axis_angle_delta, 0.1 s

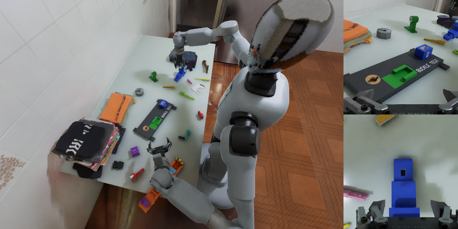R 499 -535 95, 0 -5 -100, 96 -30 1, 68. L 372 169 146, 47 -78 -41, -81 -56 16, 102. Camera 134 540 1041, 21 -53 -82, -93 -38 0

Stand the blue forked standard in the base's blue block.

right position: -0.2 0.5 -2.9; rotation: 0.34 0.90 0.28 0.7; gripper: 6.8
left rotation: 0.90 -0.41 -0.13 0.1
